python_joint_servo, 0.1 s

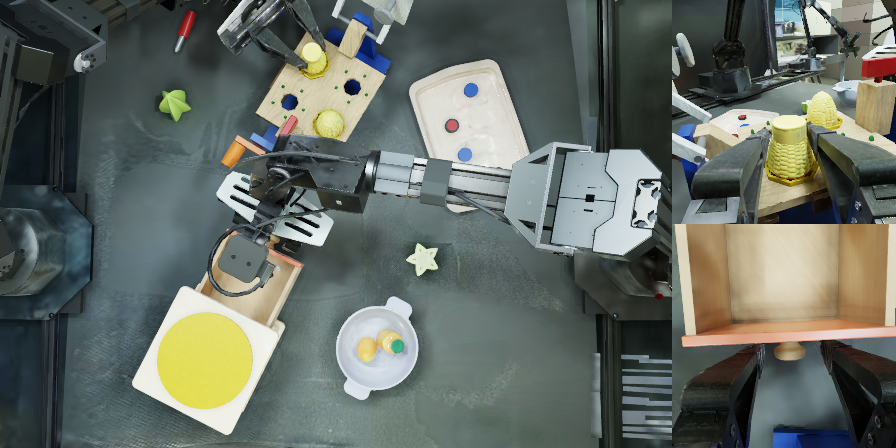R joints -12 39 -23 26 68 -83, 21 89 58, -38 20 -90, 45 90 1, 43. L joints 57 56 -19 -90 104 126, 275 28 111, -72 -68 16, -69 72 -2, 27. Camera -7 -7 856, 6 0 -100, 0 -100 0
right.servo_j([-0.205, 0.677, -0.406, 0.461, 1.180, -1.446])
right.gripper.move(0.043)
left.servo_j([0.993, 0.985, -0.338, -1.574, 1.824, 2.204])
left.gripper.move(0.027)

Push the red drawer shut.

right.servo_j([-0.204, 0.677, -0.395, 0.461, 1.177, -1.444])
left.servo_j([0.993, 0.985, -0.338, -1.574, 1.822, 2.205])
left.gripper.move(0.000)
